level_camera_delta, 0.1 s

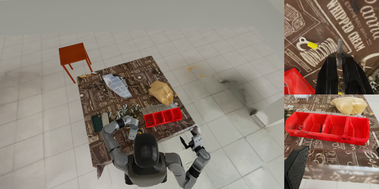R 295 970 279, -42 29 86, 91 4 42, 82. L -57 1074 335, 0 100 0, -98 0 20, 5. Camera 1126, 0 85 53, 100 0 0

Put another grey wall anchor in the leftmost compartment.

R500500500500500500500 L514477513506505500495
